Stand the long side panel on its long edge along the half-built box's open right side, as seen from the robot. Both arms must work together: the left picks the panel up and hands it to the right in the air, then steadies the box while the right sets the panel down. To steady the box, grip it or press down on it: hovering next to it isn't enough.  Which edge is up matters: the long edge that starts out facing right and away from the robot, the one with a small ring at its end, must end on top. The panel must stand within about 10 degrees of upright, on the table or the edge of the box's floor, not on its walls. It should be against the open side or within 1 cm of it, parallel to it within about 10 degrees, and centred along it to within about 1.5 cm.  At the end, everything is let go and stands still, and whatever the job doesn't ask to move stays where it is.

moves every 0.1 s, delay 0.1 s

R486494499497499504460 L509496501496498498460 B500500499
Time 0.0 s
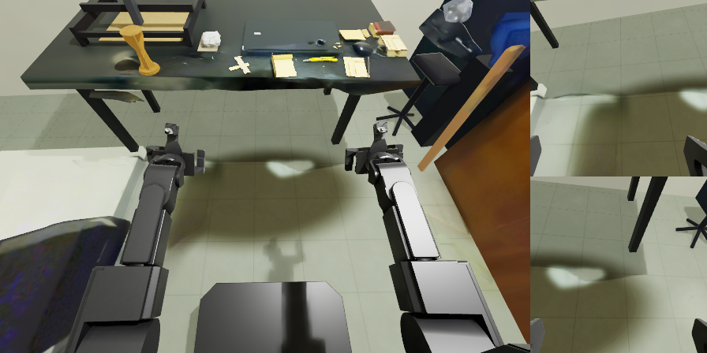C559 R577626354511553584599484498099e581603237 L439625353490553584599516501099e433603235

R470487498493498508460 L518490502492496496460
R464478501495497510460 L525482507495497495474
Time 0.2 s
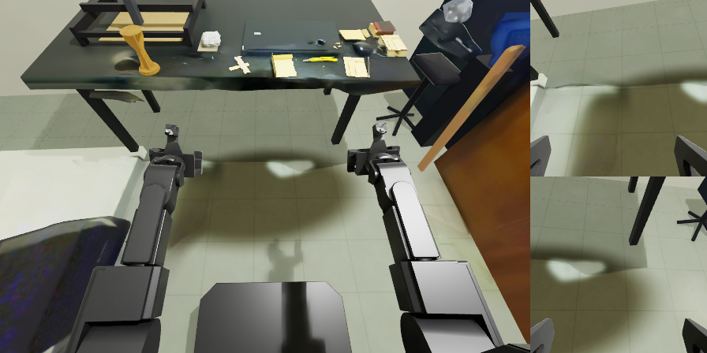C559 R576628353510559580599485498076e581603237 L439628351488559580599515503076e434603235

R460471504497497511474 L527473513497497496495
R460472503496497511491 L524476510494496497500
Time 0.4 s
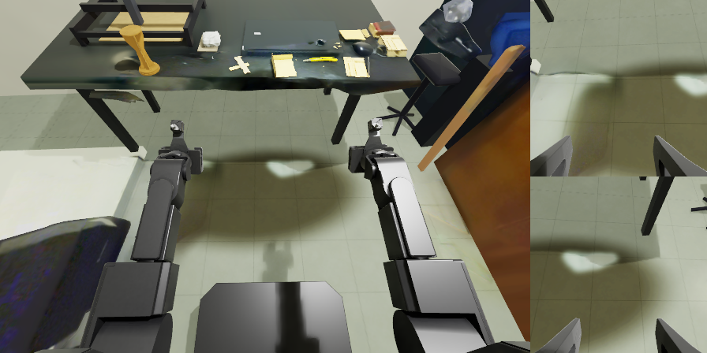C559 R569625352505564577600492500046e578604238 L443626351488564576599511506057e439604238

R462475502497497510500 L525478510495497496500
R461475502497497510500 L527478510495498496500
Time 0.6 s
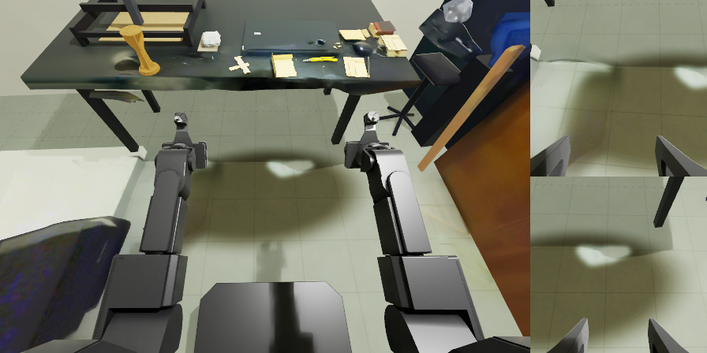C559 R563622352500568574600498501040e575604240 L447623352487569571599509509059e442604241

R461475500495497510500 L525478509494497496500
R462475501496497510500 L525478509496497496500
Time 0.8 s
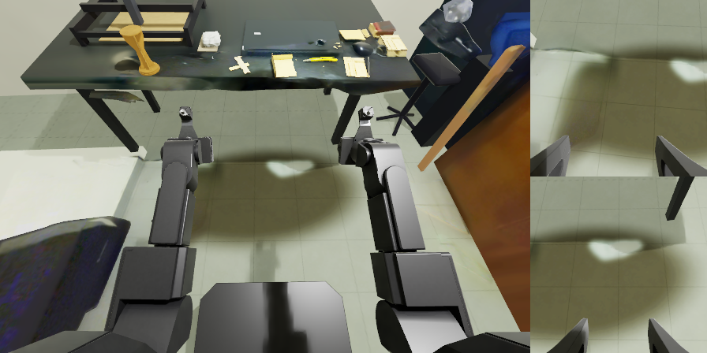C559 R557619351496571570600504502040e571604242 L451621352487574565599507512059e446604245

R461473503497496510500 L526478510495497496500
R463476501496497510500e488498517 L524481508494497496500e509494526
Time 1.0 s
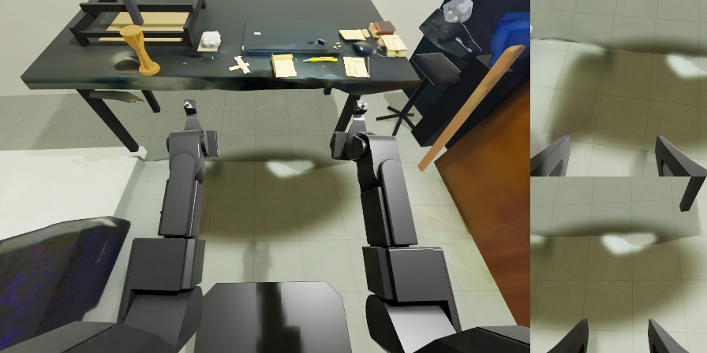C559 R551616351490574567599511503040e568604245 L455619353487578561599505515059e450604249

R464477501496497510500e492497517 L523480510496497496500e505493526
R475482501499497505500 L515487508
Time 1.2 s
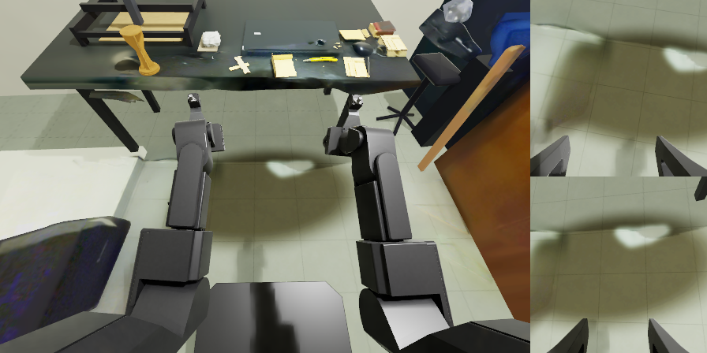C559 R545613351485576563598517503040e566604248 L459616353488582557598502518059e452603253

R479484501499498505500 L510492506497500499500
R479487499498498505500 L512494503496499499500
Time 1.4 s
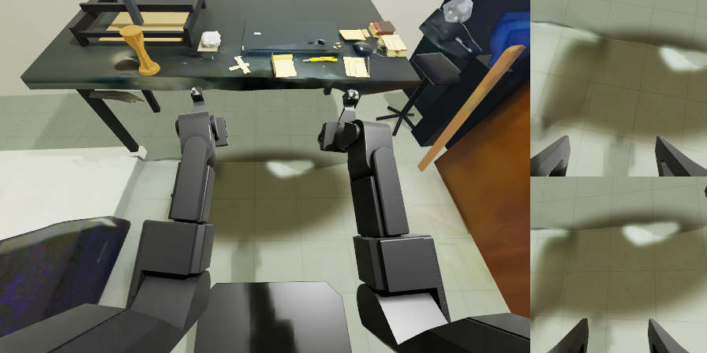C559 R542611351482577561598520503040e565604250 L461614354488583555598502519059e452602256

R478484501499497505500e502497512 L514489507498499498500
R480485500499497505500e507496512 L514489507498500498500e499494516
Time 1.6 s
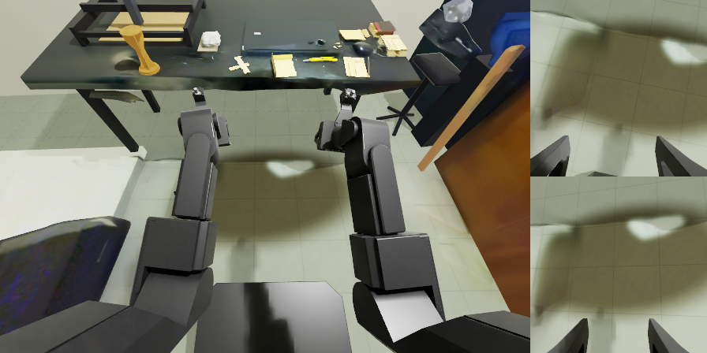C559 R538610351479578559597524503040e564603251 L463614354488585551598501521059e453601257

R487487500500497502500 L510492506e495494514
R491489500 L506493506499501501500
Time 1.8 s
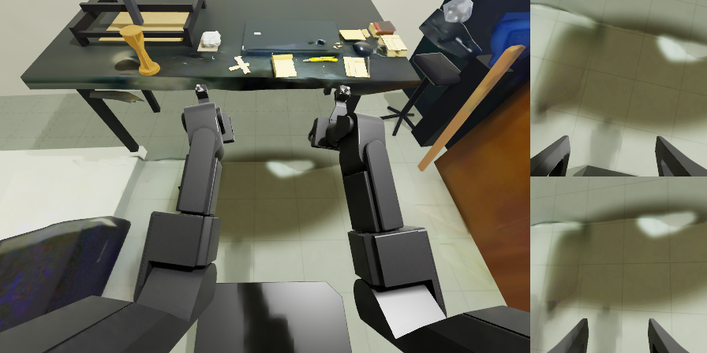C559 R535608350476578558596526504040e564603253 L466612354490586550598499521059e454600259

R489490500500498503500 L500494504
R488489500500498503500e509496509 L502493505499499501500
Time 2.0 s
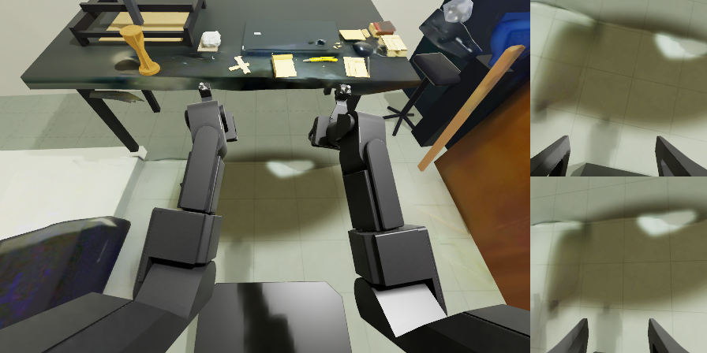C559 R535608350476579557596527504040e565603254 L467612354490587548598499522059e454600261

R487488500500499504500e511496511 L504492505
R491490500501497500500 L505492506500500500500e494495511
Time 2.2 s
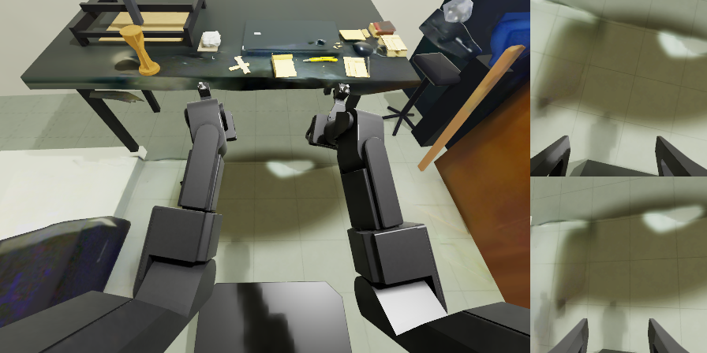C559 R532607350474579556595530503040e565602255 L466612354489588547597500523059e454600262

R496492500 L506494505e493496509
R495494500 L502495505
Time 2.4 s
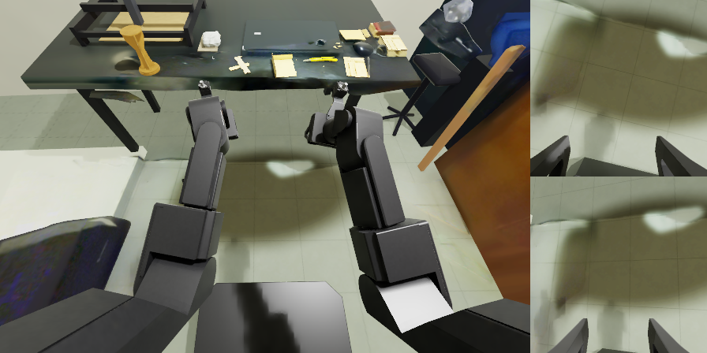C559 R532606350474579556595530503040e567602256 L468611354490588546597498524059e454599263

R496494500 L495496504
R496494500 L497497504
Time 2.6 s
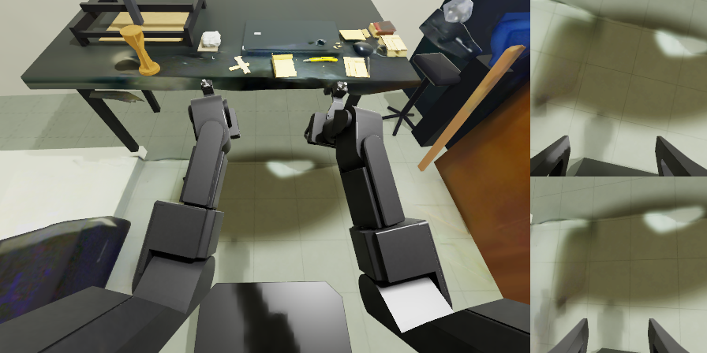C559 R532606350474579556595530503040e567602256 L469611355490588546597499523059e453599263

R496494500 L498497504
R497495500 L498497503
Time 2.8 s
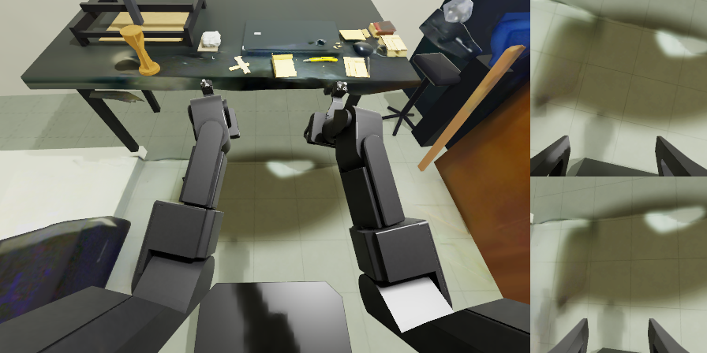C559 R531606350473579556595530504040e567602256 L468611355490588546597499523059e453599263

R498497500 L498497502
hold
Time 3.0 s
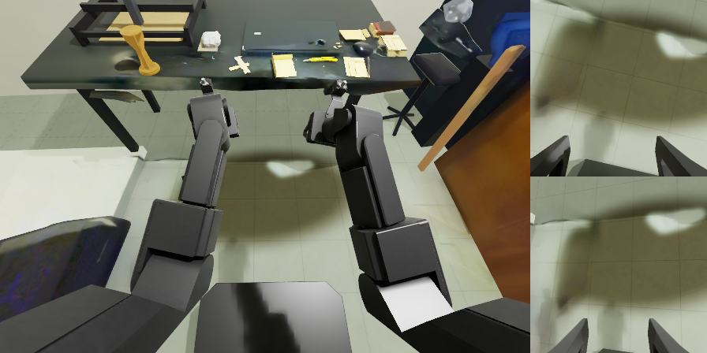C559 R531605350473578556595530505040e567601257 L468610355490588547597499523059e453599264

hold
hold
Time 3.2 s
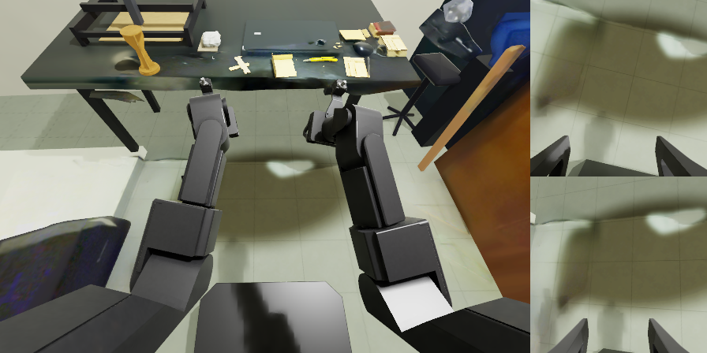C559 R531605350472578556595530505040e567601257 L468610355489588547597499523059e453598264

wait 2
B505500500
B510500500
B515499500
B519499500
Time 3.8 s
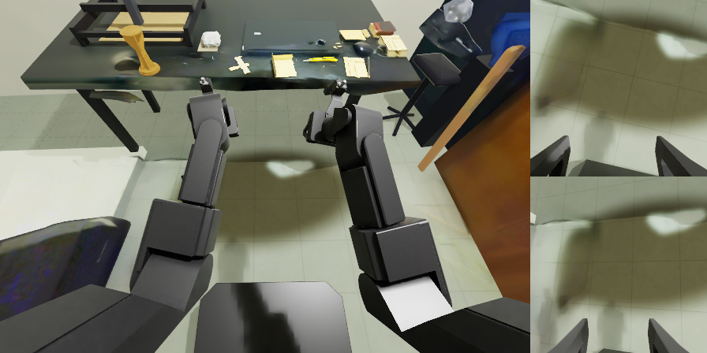C559 R531605350472578556595530505040e567601257 L468610356489588547597499523059e453598264

B520499500
B520499500
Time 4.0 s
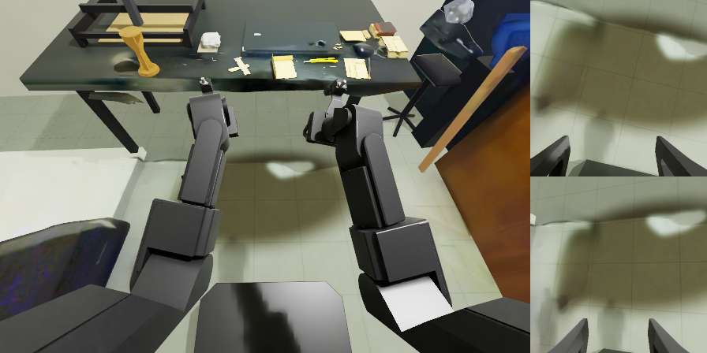C559 R531605350472578556595530505040e567601257 L468610356489588547597500523059e452598264

B520499500
B520498500
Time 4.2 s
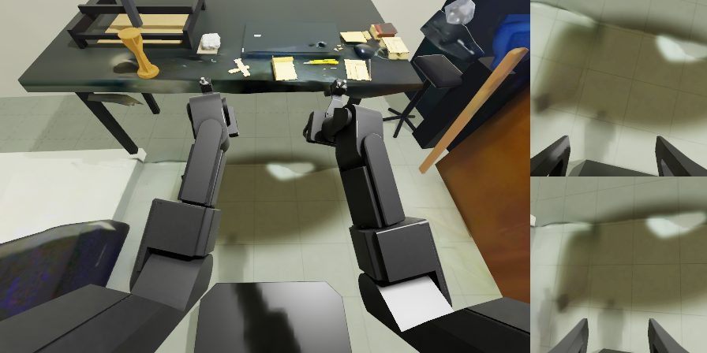C559 R531605350472578556595530505040e567601257 L468610356489588547597500523059e452598264

B521498500
B521498500
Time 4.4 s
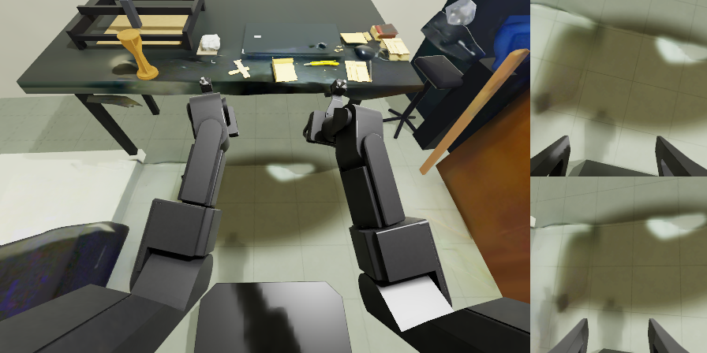C559 R531605350472578556595530505040e567601257 L468610356489588547597500523059e452598264

B521498500
B521498500
